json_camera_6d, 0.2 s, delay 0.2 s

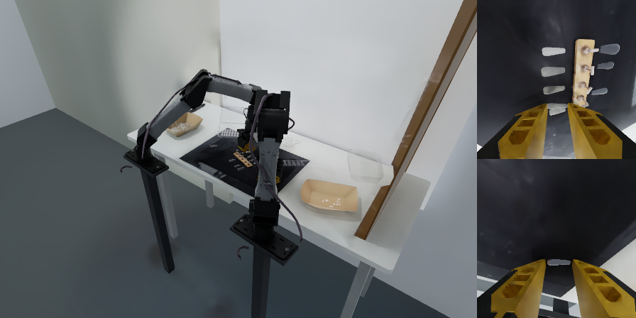R 115 82 1195, 0 83 56, 99 9 -14, 36. L 40 -39 1346, -15 90 41, -83 11 -55, 27. Camera 777, -1 -81 -58
{"right": {"position": [0.115, 0.082, 1.195], "rotation": [0.165, -0.557, 0.814, 0.986, 0.092, -0.137], "gripper": 0.036}, "left": {"position": [0.040, -0.039, 1.346], "rotation": [0.541, 0.417, -0.731, -0.828, 0.112, -0.549], "gripper": 0.027}}

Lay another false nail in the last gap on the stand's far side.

{"right": {"position": [0.114, 0.085, 1.196], "rotation": [0.163, -0.546, 0.822, 0.987, 0.095, -0.132], "gripper": 0.037}, "left": {"position": [0.040, -0.038, 1.347], "rotation": [0.546, 0.415, -0.728, -0.825, 0.114, -0.554], "gripper": 0.042}}
